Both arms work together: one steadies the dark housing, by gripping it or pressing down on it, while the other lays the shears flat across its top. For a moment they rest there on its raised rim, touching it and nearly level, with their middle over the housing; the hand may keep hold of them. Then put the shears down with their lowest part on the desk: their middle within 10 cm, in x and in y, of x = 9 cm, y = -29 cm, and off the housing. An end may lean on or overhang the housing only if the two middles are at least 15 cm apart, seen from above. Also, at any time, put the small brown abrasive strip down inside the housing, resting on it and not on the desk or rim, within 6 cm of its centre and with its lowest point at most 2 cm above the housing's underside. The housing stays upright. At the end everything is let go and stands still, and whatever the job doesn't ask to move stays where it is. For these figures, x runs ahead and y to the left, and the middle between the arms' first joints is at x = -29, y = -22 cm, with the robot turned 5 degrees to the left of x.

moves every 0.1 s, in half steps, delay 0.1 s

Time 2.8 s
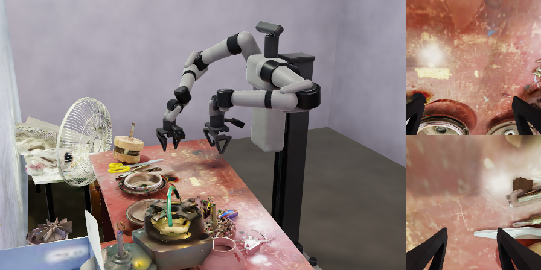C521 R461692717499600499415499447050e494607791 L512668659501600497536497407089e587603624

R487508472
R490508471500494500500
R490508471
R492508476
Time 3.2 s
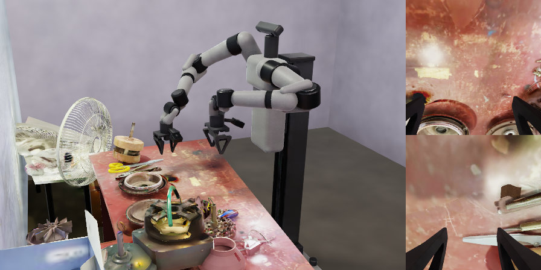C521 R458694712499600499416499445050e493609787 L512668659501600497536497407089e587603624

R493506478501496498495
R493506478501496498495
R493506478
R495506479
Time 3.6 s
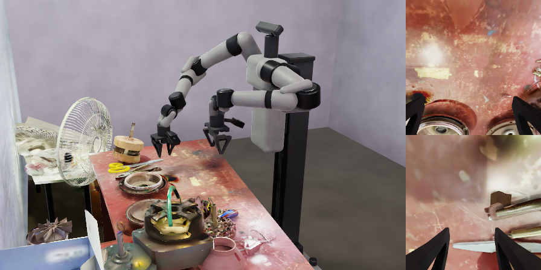C521 R455696709499600499417499444046e492611783 L512668659501600497536497407089e587603624

R497506480501496498500
R495504483
R495502483
R497502484
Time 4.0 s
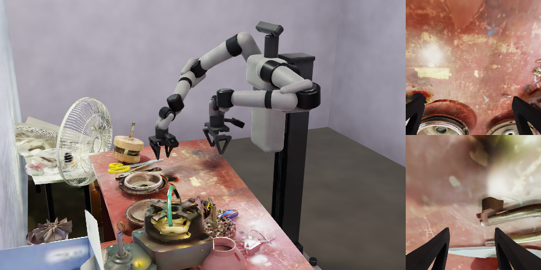C521 R454697707500600500417499444046e491613780 L512668659501600497536497407089e587603624

R497502484500496500500
R499500487
R498500489
R498500489
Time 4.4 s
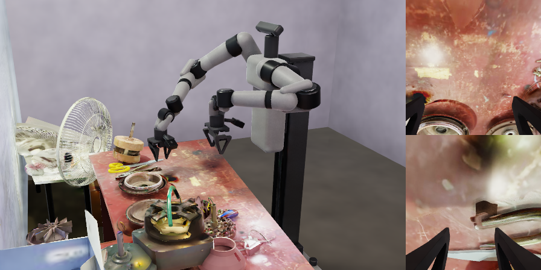C521 R453698705499600499418499443046e491614778 L512668659501600497536497407089e587603624

R498502489
R499502487
R499502487
R499502487501496498500
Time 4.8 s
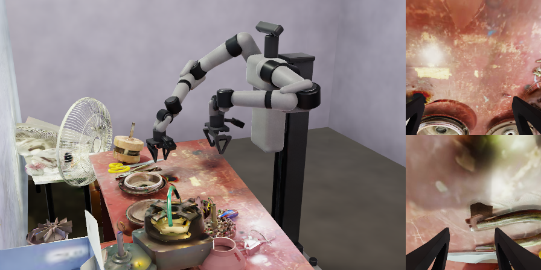C521 R451699703499600499418499443046e491614776 L512668659501600497536497407089e587603624

R500502487
R500502489
R498502489
R500500489
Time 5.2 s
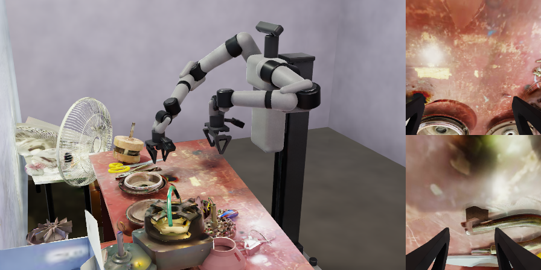C521 R450700702500600499419499442046e491615775 L512668659501600497536497407089e587603624

R503498492
R504496495
R504496495
R504496495
R503496497
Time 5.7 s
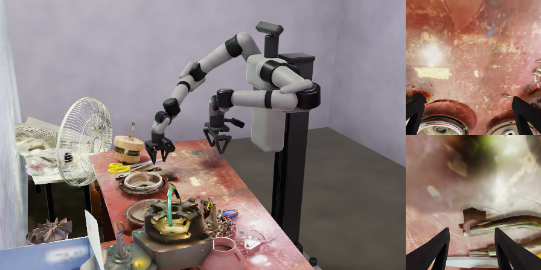C521 R450700701500600499419499442046e491616774 L512668659501600497536497407089e587603624

R501496496
R501496496
R501498496
R499498497
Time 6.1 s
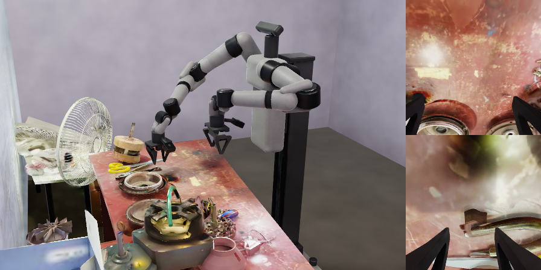C521 R451700701500600500419500442046e491616774 L512668659501600497536497407089e587603624

hold
hold
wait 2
R500504500502498501500
R499512497
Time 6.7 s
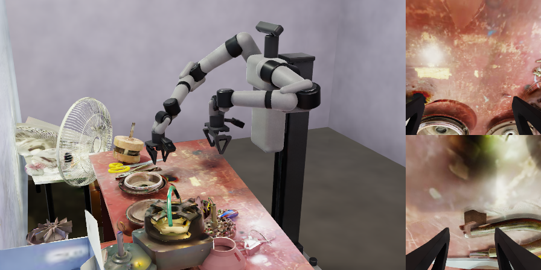C521 R451700701500600500419500441046e491616773 L512668659501600497536497407089e587603624

R501518498500496500500
R501520498500494500500
R500522500
R500518500500496500500
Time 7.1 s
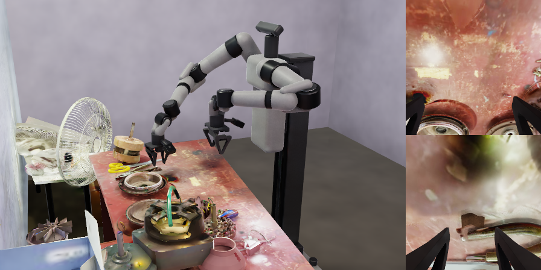C521 R450702700500600500421500439046e491617772 L512668659501600497536497407089e587603624

R501518496
R501518498
R501518498499496502500
R499518497499494502500
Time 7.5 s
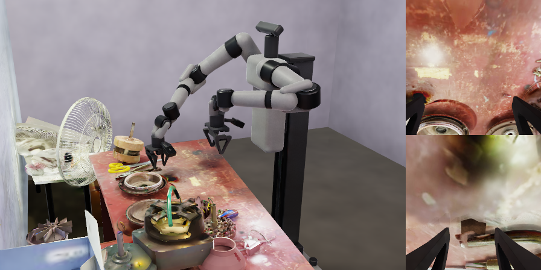C521 R451705700500600501422501438046e491618771 L512668659501600497536497407089e587603624

R499522497499494502500
R500524500499494502500
R502520501
R500514500
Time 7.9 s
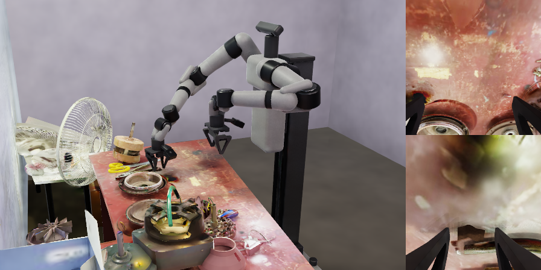C521 R450708700500600501424500435046e491620771 L512668659501600497536497407089e587603624

R501514498
R501514498
R501512498
R500508500
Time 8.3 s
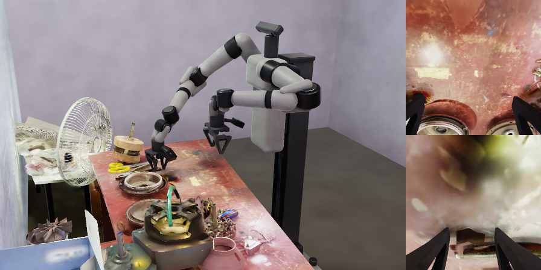C521 R450709700499600501424500435045e491620770 L512668659501600497536497407089e587603624

R502506501498500499495
R502506501498500499495
R504506501498500499492
R503506503500500500492
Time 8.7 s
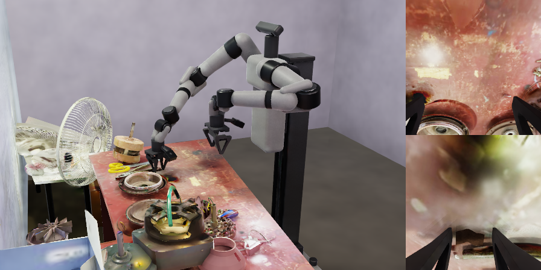C521 R450709700499600501425500434039e491620770 L512668659501600497536497407089e587603624

R502506501500500500492
R502506501500500500492
R503506503500500500492
R502506501500500500492
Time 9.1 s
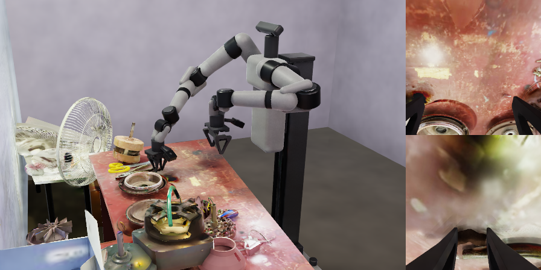C521 R450709700499600501425500434028e491620770 L512668659501600497536497407089e587603624

R500504500500500500492
R499504502500500500495
R501504503500500500495
R502504501500500500506
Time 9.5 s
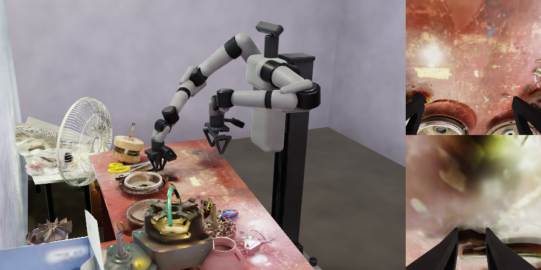C521 R450709700499600501425500434027e491620770 L512668659501600497536497407089e587603624

R499504502
R499504502
hold
R500500500
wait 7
R501476498
R501452498500498500500
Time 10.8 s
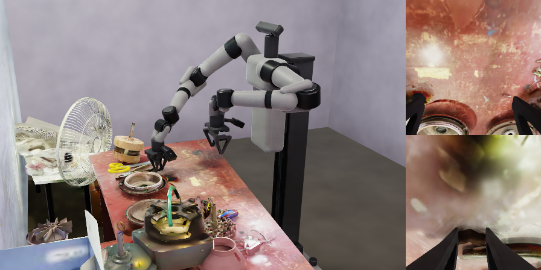C521 R450709700500600501425500434027e491620770 L512668659501600497536497407089e587603624

R496436458496488505500
R488434427495482509500
R498458429496484505500
R503470446497488503500
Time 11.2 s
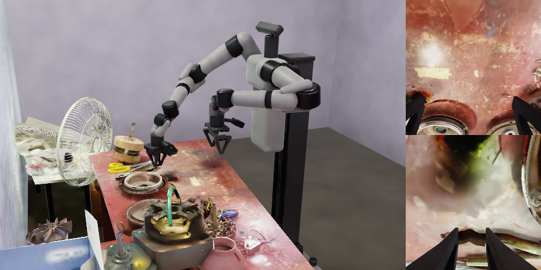C521 R450700692497600498430496429027e491616768 L512668659501600497536497407089e587603624

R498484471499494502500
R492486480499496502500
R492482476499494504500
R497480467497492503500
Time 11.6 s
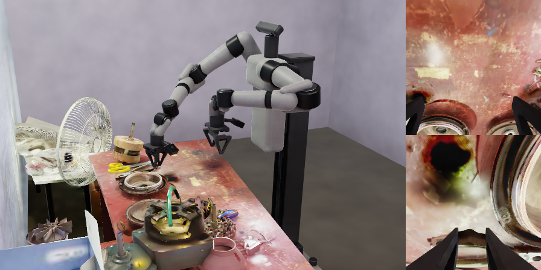C521 R450697685495600497433494426027e491616763 L512668659501600497536497407089e587603624

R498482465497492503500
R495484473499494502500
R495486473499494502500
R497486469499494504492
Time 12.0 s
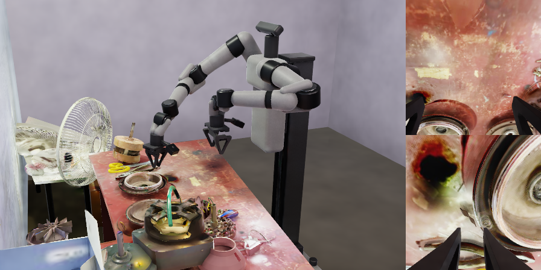C521 R449695679494600495437492422022e491616759 L512668659501600497536497407089e587603624

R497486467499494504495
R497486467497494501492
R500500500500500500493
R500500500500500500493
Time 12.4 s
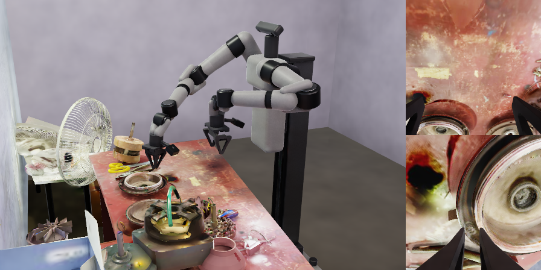C521 R449694674493599493440490420012e491616755 L512668659501600497536497407089e587603624

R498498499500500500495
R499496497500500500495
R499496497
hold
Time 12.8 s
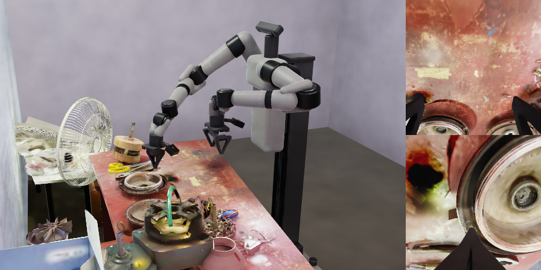C521 R449694674493600493440490421000e491616755 L512668659501600497536497407089e587603624

hold
hold
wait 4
R501500503501486503507
R502502505500472504507
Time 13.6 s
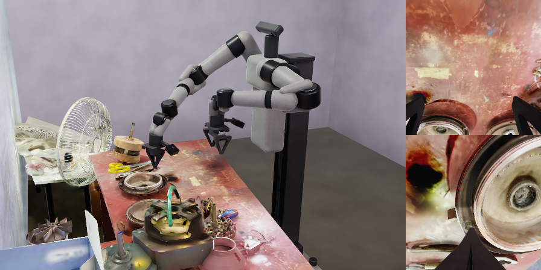C521 R449694673493599493443490418000e491615756 L512668659501600497536497407089e587603624

R500504511500466506509
R493504519501464509506
R493502514500464511507
R497500509501464509505
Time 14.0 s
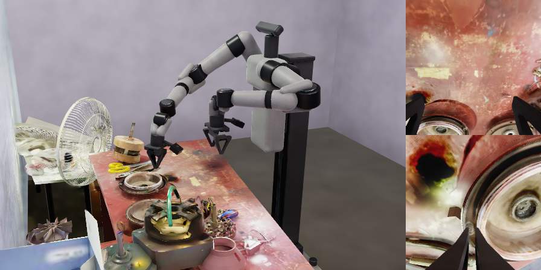C521 R450694675491599492464489408007e491614757 L512668659501600497536497407089e587603624

R497502509499464508507
R493504512499464508505
R491506518501464509507
R492506516501464509505
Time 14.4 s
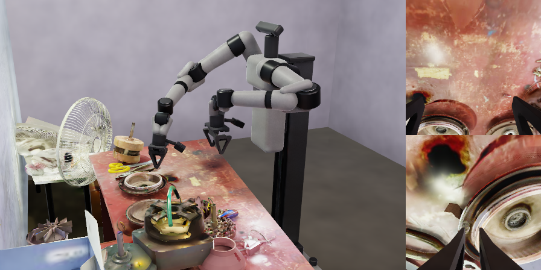C521 R451694676489599489491488401015e491613759 L512668659501600497536497407089e587603624

R496504511499464508507
R496504511500464506505
R496506511502464507507
R495504509501464509505
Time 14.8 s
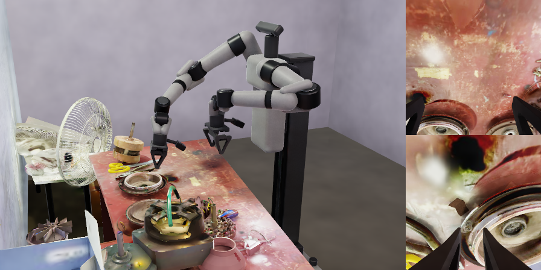C521 R450695678487598487518489402023e490611759 L512668659501600497536497407089e587603624

R503502499497462508507
R506502500498462506505
R504506506500464506500
R502508507500464506500
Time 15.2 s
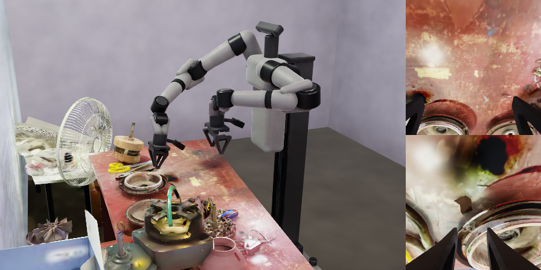C521 R450696680486597483544491410030e490610757 L512668659501600497536497407089e587603624

R503504503499478502500
R503504503501480503500
R504506501500472504500
R504506501499476504500
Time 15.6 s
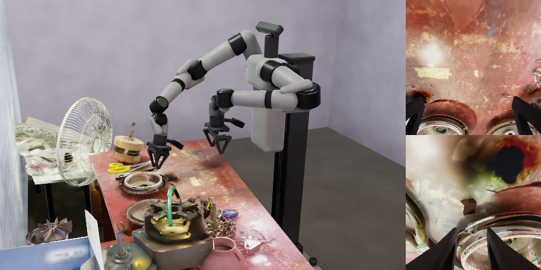C521 R450697681485597481560493420030e491609756 L512668659501600497536497407089e587603624

R505506504499476502500
R505506504500472504500
R506506502501476503500
R506506502499476502500
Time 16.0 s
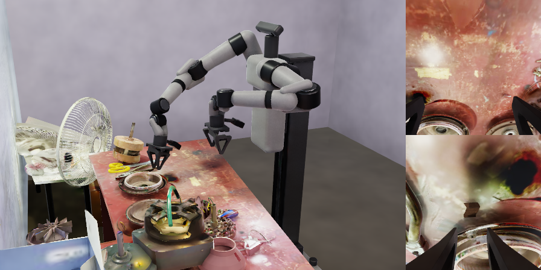C521 R450699682486597479573496432030e491609755 L512668659501600497536497407089e587603624

R506508502499472504500
R504508506501476503500
R504506501499476502500
R503504497499472504500
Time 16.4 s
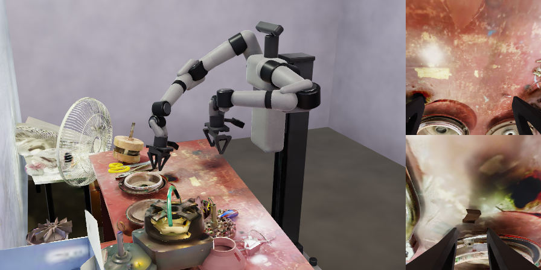C521 R450700683487596477584498446030e491609754 L512668659501600497536497407089e587603624

R503504499499482502500
hold
R501498496
hold
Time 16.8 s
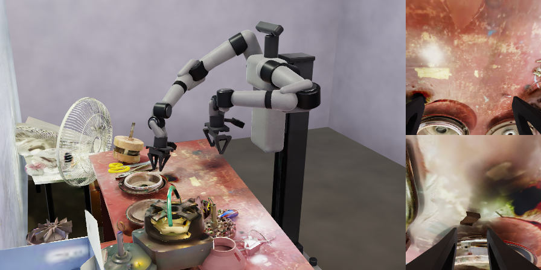C521 R450701683488596477589500454030e492609753 L512668659501600497536497407089e587603624

hold
hold
hold
hold
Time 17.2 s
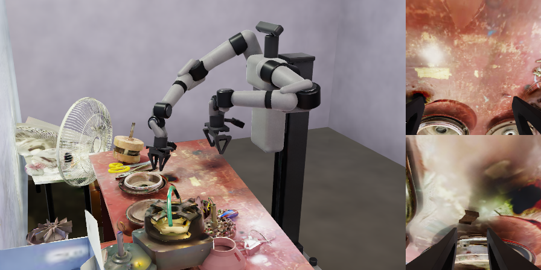C521 R451701683488596476589499454030e492609753 L512668659501600497536497407089e587603624

R500504500
R500510500
R501518498
R502520494
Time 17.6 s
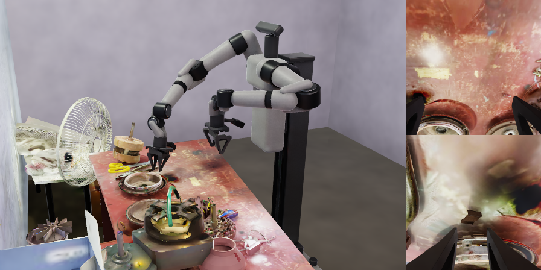C521 R449701683487596476589500454030e492609752 L512668659501600497536497407089e587603624

R507524494
R507522494
R507520494
R505522493
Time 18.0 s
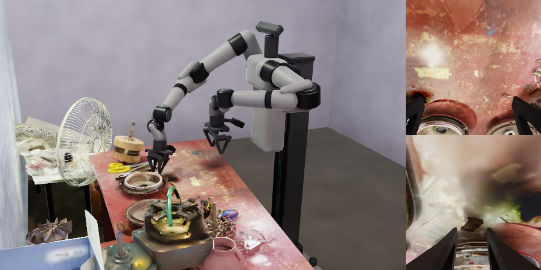C521 R449705683487596476589500455030e493611750 L512668659501600497536497407089e587603624

R505522493
R505522493
R503518491
R503514491
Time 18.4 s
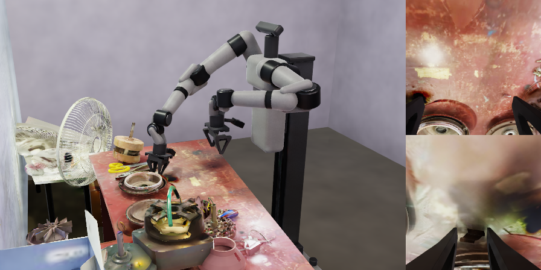C521 R449709682488596477589501455030e494613748 L512668659501600497536497407089e587603624

R507508492
R508506495
R509510488e501508496
R506510489
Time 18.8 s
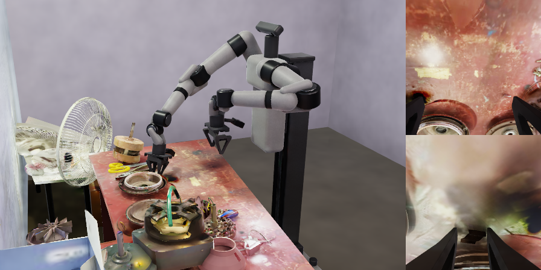C521 R449709682488596476589500455030e494614747 L512668659501600497536497407089e587603624

R509510493
R508506495498502499495
R510504495498502499495
R508506496498500499492
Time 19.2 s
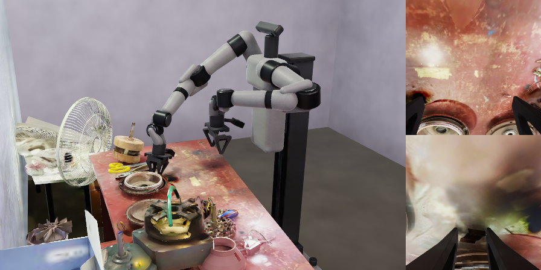C521 R449709682488596476589500455027e494614746 L512668659501600497536497407089e587603624

R505504498500500500492
R502504501500502500492
R504504501500502500492
R502504501500500500495
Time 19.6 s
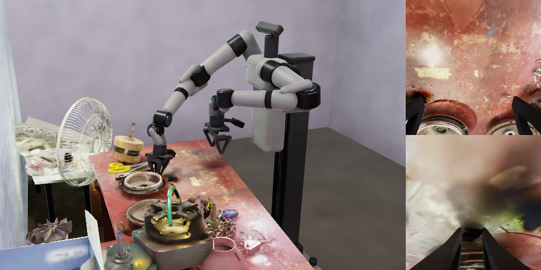C521 R449709681488596476589500455020e494614746 L512668659501600497536497407089e587603624

R502504501500500500495
R504504500500500500506
R504504501
hold
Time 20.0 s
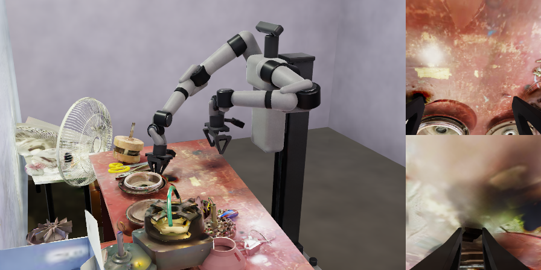C521 R449709681487596476589500455020e494614747 L512668659501600497536497407089e587603624

hold
R500500500
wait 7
R502498505501504498500
R504496508499508497500
R503496510499510497500
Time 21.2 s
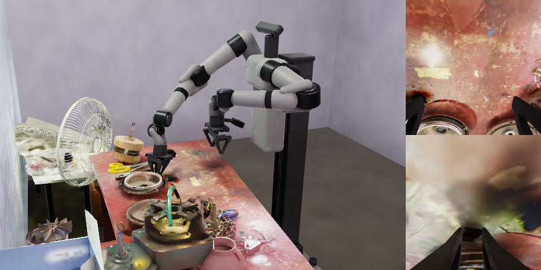C521 R450709681487596475588499453020e493614748 L512668659501600497536497407089e587603624

R501496515501508496500
R499496515503506499500
R498492518501514496500
R499488521500522494500
